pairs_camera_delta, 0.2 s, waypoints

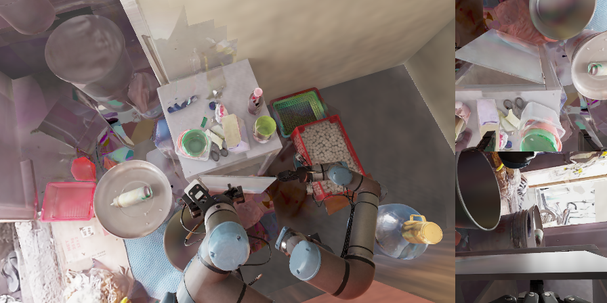R 203 121 1236, -98 13 18, -21 -33 -92, 0. L -40 118 794, -14 -20 97, -96 28 -8, 88. Camera 1705, 0 -26 -96

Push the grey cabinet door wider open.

R: position x=-18 y=+1 z=+1 rotation rx=+0.2 ry=+0.1 rz=+0.1 grip=+1
